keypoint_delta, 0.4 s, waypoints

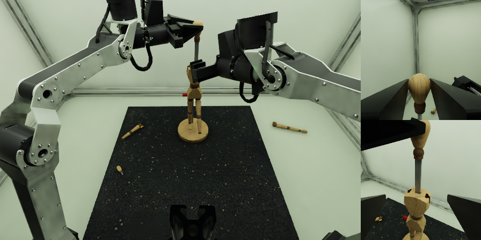R 65 245 465, -44 34 83, 89 0 46, 87. L 39 165 511, 94 0 35, 35 1 -94, 30. Camera 591, -2 71 70, 100 3 0

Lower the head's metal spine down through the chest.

R500500500496500498504500502 L499515500495501512502502491
